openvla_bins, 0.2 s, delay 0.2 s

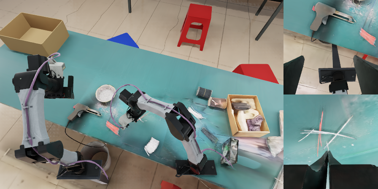R -13 117 1021, -6 48 87, -73 -62 29, 0. L -372 7 788, 2 7 100, 100 1 -2, 87. Camera 978, 0 -53 -85

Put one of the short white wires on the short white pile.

135 138 116 127 144 150 0 128 128 128 128 128 128 255
